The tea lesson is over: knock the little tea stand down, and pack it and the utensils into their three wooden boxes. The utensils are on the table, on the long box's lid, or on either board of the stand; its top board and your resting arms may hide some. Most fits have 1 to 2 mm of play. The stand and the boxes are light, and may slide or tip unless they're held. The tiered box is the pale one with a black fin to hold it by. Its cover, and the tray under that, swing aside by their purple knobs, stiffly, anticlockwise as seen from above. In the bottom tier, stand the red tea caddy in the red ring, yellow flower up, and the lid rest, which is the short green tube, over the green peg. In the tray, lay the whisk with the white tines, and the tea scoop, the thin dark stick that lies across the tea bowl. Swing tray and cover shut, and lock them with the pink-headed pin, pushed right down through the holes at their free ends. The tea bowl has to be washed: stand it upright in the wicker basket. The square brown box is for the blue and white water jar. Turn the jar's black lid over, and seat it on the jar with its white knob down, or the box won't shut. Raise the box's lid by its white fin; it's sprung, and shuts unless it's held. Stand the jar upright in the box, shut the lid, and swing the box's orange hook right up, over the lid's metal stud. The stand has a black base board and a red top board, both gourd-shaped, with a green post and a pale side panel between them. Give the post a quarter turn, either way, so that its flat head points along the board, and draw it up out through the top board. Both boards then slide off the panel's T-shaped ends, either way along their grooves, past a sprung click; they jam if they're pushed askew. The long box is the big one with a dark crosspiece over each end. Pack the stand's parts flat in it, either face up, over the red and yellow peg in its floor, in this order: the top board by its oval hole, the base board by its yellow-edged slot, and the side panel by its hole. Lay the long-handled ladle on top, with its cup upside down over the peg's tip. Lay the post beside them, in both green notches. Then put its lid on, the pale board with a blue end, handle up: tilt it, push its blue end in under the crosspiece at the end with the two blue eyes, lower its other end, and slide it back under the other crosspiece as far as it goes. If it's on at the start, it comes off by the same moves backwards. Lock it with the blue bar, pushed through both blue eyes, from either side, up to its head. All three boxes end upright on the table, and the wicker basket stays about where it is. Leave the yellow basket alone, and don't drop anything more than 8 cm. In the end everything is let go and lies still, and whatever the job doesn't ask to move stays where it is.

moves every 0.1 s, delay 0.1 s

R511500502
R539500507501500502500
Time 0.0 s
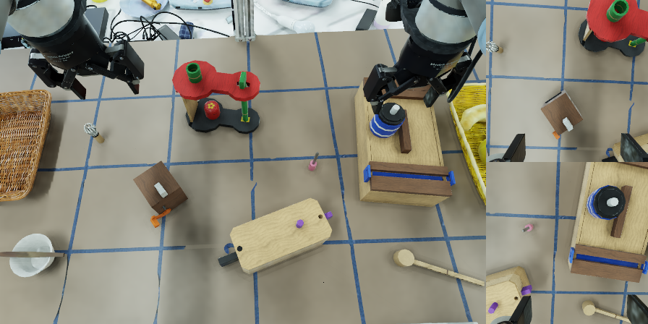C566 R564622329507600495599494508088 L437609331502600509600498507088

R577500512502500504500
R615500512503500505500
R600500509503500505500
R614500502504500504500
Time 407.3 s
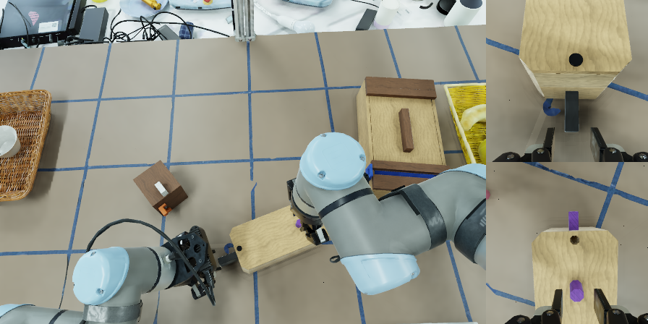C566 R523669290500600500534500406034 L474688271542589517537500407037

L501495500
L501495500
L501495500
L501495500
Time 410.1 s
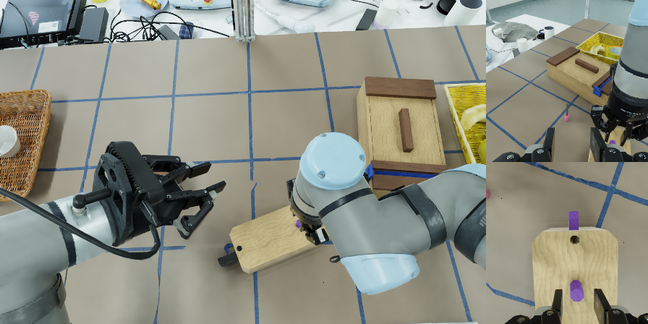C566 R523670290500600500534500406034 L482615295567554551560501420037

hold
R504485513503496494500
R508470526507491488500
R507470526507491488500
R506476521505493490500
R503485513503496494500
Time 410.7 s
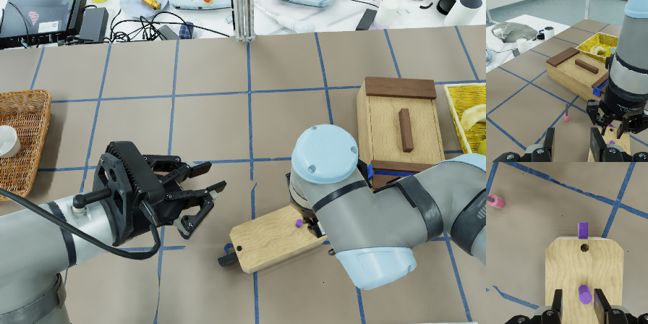C566 R524665294507600504539501408034 L483615295567554551560501420037

R501492507502498497500
R500496503
R500498502
hold
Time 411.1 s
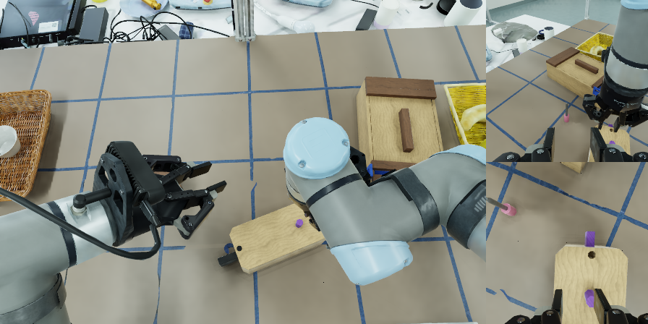C566 R525662296510599506541502409034 L483615295567554551560501420037

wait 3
R502503513501498498500
R509514542505493492500
R519530579509488485500
R528545608512484478500
R525539592510486481500
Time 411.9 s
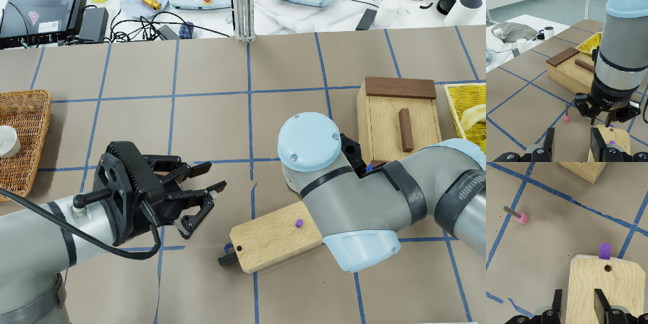C566 R526665305516598511546503411034 L483615295567554551560501420037

R528542592510486479500
R524536573508489483500
R518527552506492487500
R512518533503495492500
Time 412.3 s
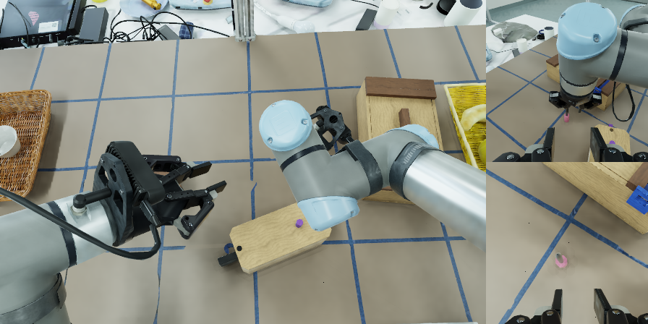C566 R532675327529593522557502418034 L483615295567554551560501420037

R507510518502498495500
R504505509
R502502504
R501501502
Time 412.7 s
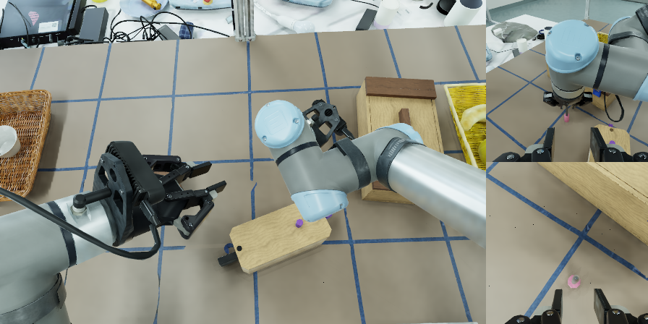C566 R534678333534591525559500419034 L483615295567554551560501420037

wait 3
R502506501
R503510502
R505514503
R507517504
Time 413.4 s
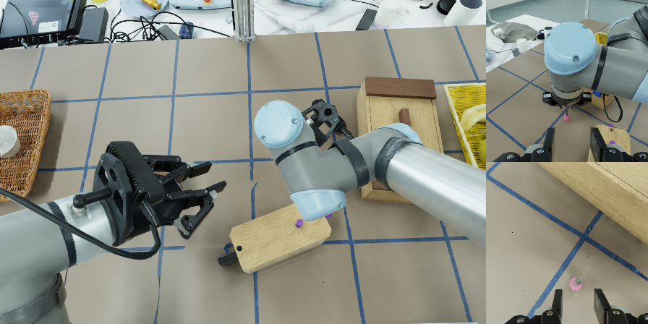C566 R535679334534590526559501419034 L483615295567554551560501420037

R508520504
R509521505
R508520504
R508521504
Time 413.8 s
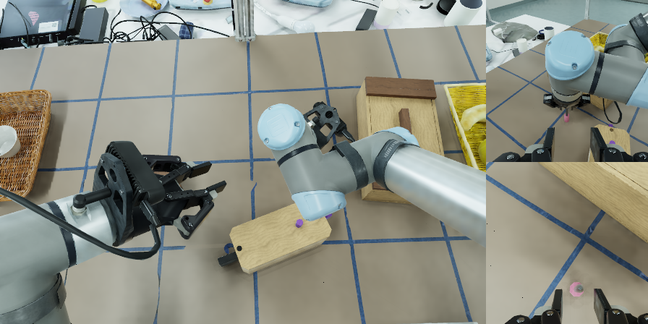C566 R536683336534590526559501419034 L483615295567554551560501420037

R508521504
R507519504
R506515502
R504510501
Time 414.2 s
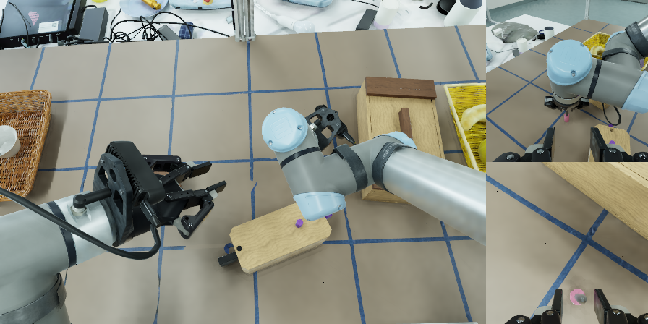C566 R538688337534590526559501419034 L483615295567554551560501420037

R502505500499500500466
R501502499499500500466
R500501499499500500466
hold
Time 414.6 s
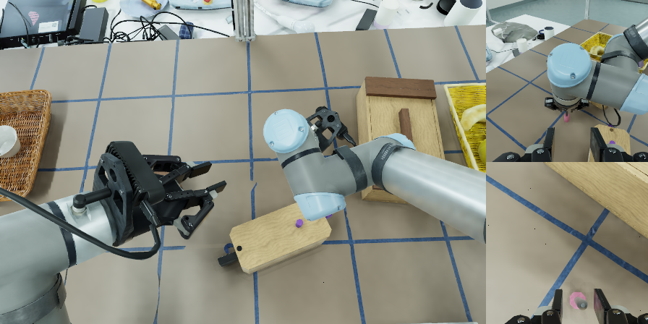C566 R539689337534590525559500419026 L483615295567554551560501420037

R500500500500500501483
R500500500500500501492
R500490499500500501492
R501480499500500500492
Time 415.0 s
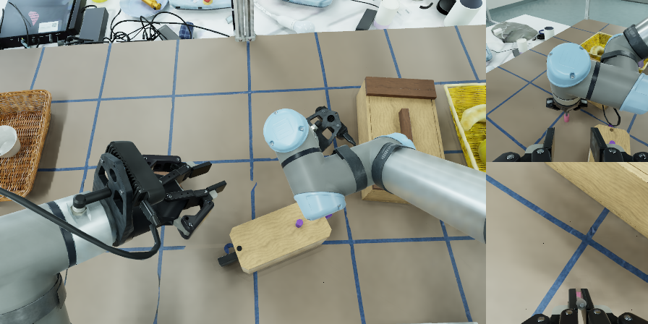C566 R539689337534591525559500419008 L483615295567554551560501420037

R490463491495499507492
R478448484490499513492
R468438476486499520492
R461431471483500524492
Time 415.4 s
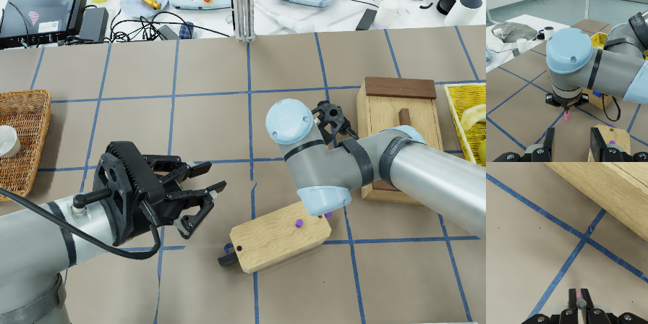C566 R536682335530593522559500419008 L483615295567554551560501420037

R457427468481500526492
R456425466480500527492
R466442473485500521492
R466441473485500522492
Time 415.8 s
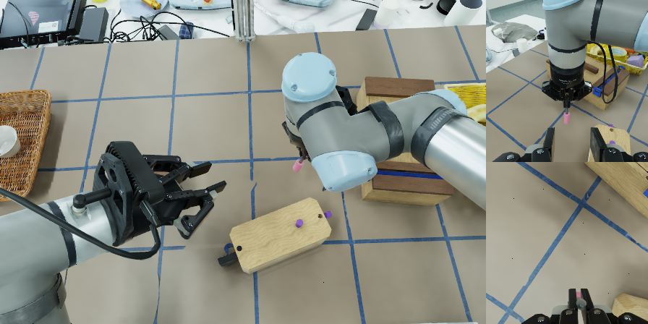C566 R527666328510599507559500420008 L483615295567554551560501420037

R465440473485500522492
R461435471483500524492
R458429469482500526492
R456426467481499527492
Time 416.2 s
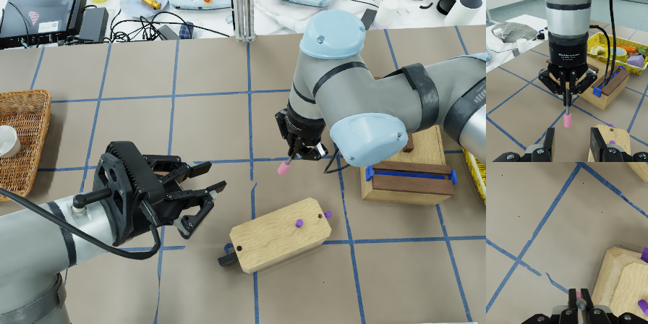C566 R518652322492599494559500420008 L483615295567554551560501420037

R466442474485500521492
R466441474485500522492
R465440474485500522492
R461434472483500524492
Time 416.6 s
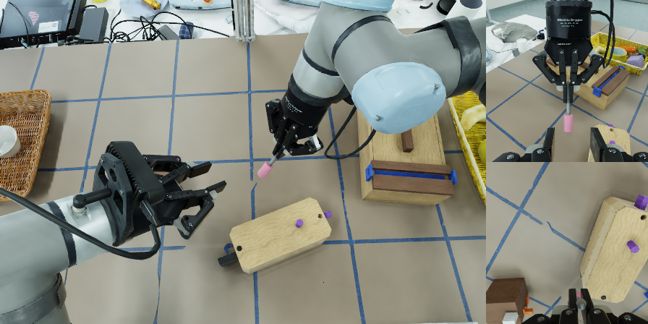C566 R509637315473594480560500420008 L483615295567554551560501420037

R469447477487500519492
R478461484491500514492
R488477491495500508492
R494487495497500505492
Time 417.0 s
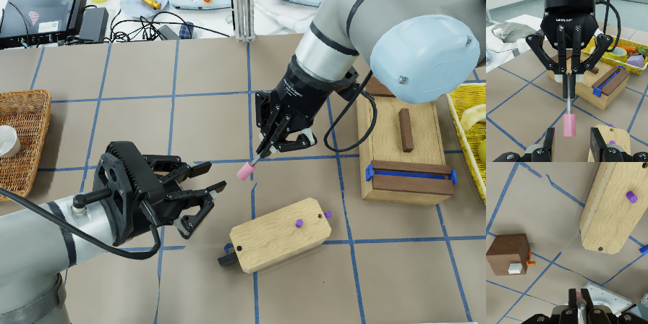C566 R501624309458586469560500420008 L483615295567554551560501420037

R498493498
R499496499
R500498500
hold
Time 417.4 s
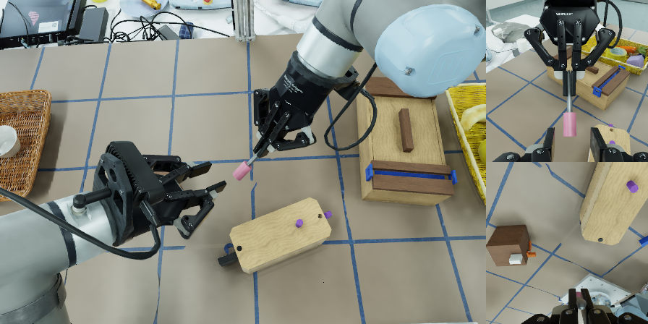C566 R500622308456584468560500420008 L483615295567554551560501420037

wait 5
R499501498498499502492
R499503494492498509492
R498502492484497518492
R498500494479498527492
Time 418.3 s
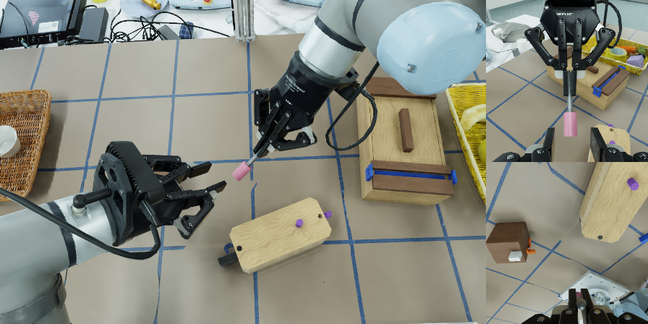C566 R500622308454581465560500420008 L483615295567554551560501420037

R498496499477500531492
R498493504481502528492
R499494506487503521492
R499495505492503513492
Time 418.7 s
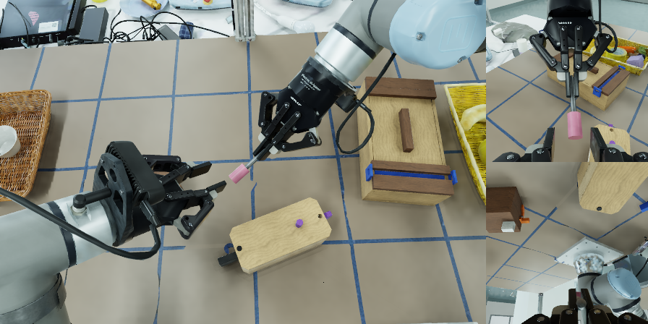C566 R500622307438562452561500421008 L483615295567554551560501420037

R500497504496502507492
R500499502498501503492
hold
hold
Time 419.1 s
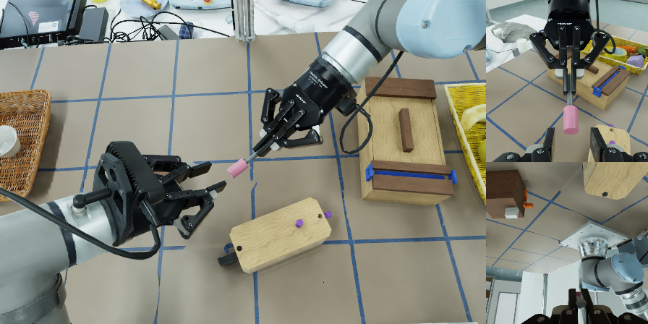C566 R500621308432554450560501420008 L483615295567554551560501420037

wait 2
L503503502
L506505505
L509507507
L511508508
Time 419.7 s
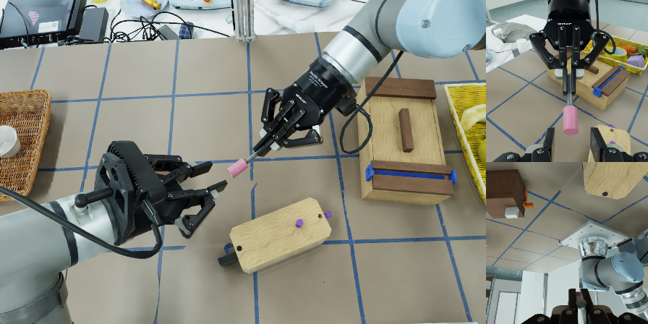C566 R500621308432554450560501420008 L483615296567554551560501420037

L510508507
L510508507
L509507506
L508507506
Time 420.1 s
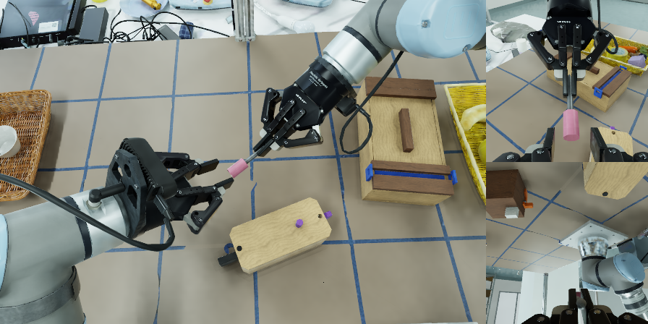C566 R500621308432554450560501420008 L486617297567554551560501420037

L508506506
L507506505
L506505505
L505503504
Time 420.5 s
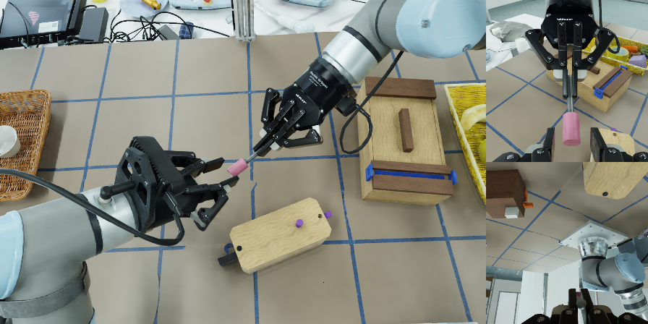C566 R500621308432554450560501420008 L487619299567554551560500420037

L504503503
L504502503
L504502503
L504502503
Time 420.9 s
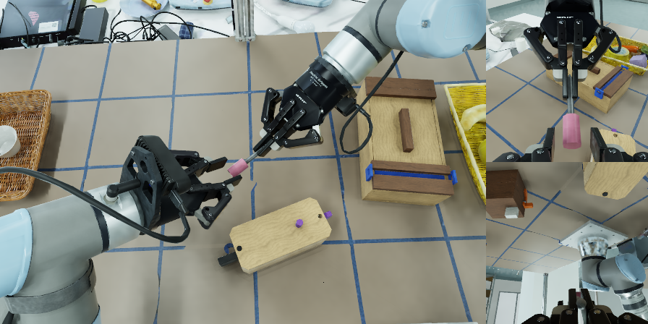C566 R500621308432554450560501420008 L488620299567554551560500420037

L504502503
L503502503
L503501503
L503501503
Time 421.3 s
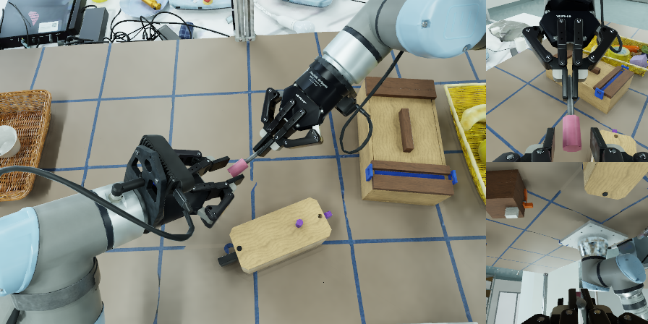C566 R500621308432554450560501420008 L489620300567554551560500420037

L503501503
L503501503
L503501503
L503501503
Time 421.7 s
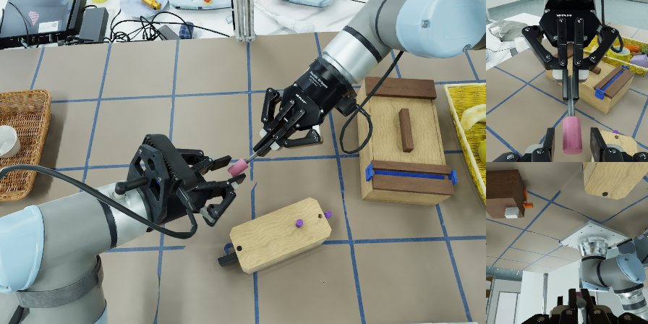C566 R500621308432554450560501420008 L490621301567554551560500420037

L503501503
L502501502
L502500501
hold
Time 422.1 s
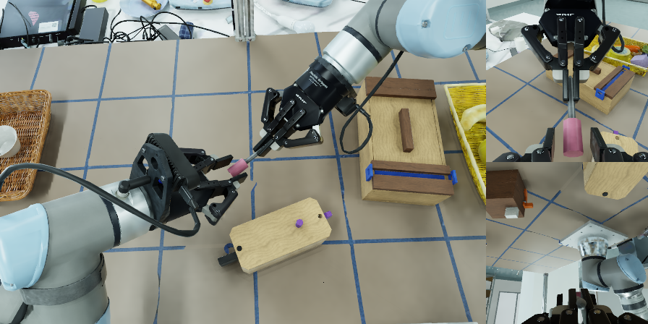C566 R500621308432554450560501420008 L491621301567554551560500420037

L500499500500499501463
L499498500500499501463
L499498500500499500463
hold
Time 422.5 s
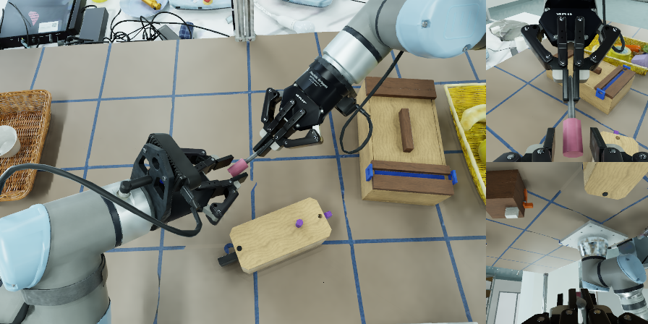C566 R500621308432554450560501420008 L491622301567554551560501420029

L500498500501500500479
L500499500501500500482
L500499500501500500482
L500499500501500500482
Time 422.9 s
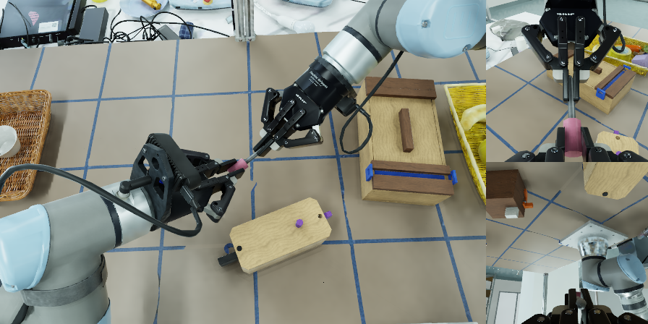C566 R500621308432554450560501420008 L491621301567554551560500420018

hold
hold
R500500500500500500524
R500500500500500500524
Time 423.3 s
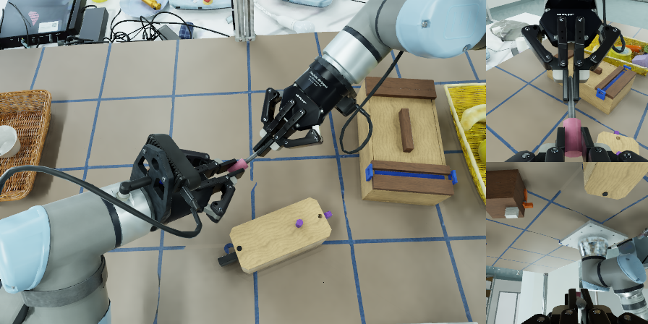C566 R500621308432554450560501420008 L491621301567554551560501420018

R500500500500500500524
R500500500500500500524
R500500500500500500512
hold
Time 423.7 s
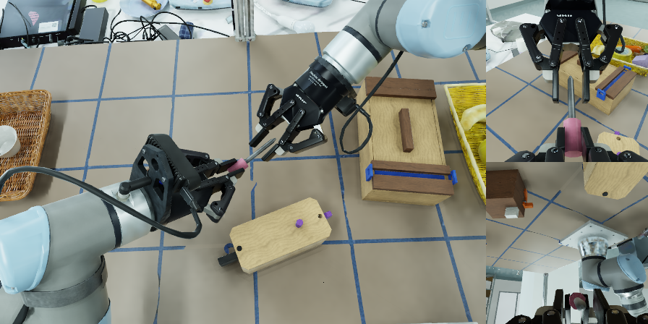C566 R500621308432554450560501420032 L491621301567554552560501420018

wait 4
R506497505
R524489519
R551477538501500499500
R581464554
R608452561
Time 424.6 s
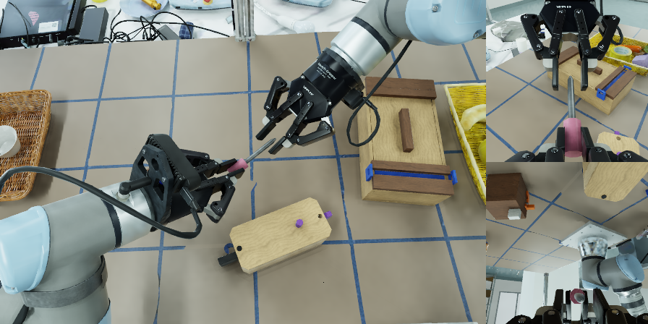C566 R505618312432554450560501420032 L491621301567554551560501420018

R591460548
R602455543
R604454534
R603454526499500501500
